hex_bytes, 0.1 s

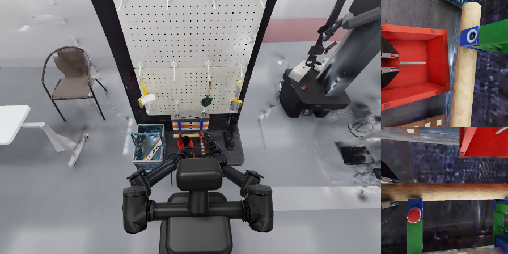R 101 1215 758, -31 1 95, 0 -100 1, 24. L -45 1274 675, -10 75 65, 99 -1 16, 13. Camera 1342, -1 82 57, 100 1 0

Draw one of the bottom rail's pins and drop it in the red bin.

800800800800800800FFF7FF8138197E07FB801FFF
